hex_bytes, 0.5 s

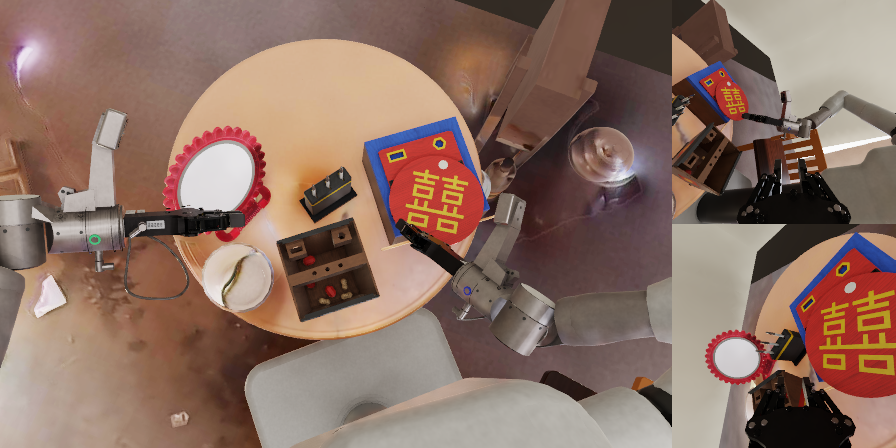R 123 996 234, -57 52 64, 63 77 -7, 24. L -133 775 195, 96 24 12, 27 -90 -35, 22. Camera 1176, 0 97 24, 100 0 0

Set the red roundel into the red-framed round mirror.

6DB9346ACAE3A38A86A9A800800800800800800AE3
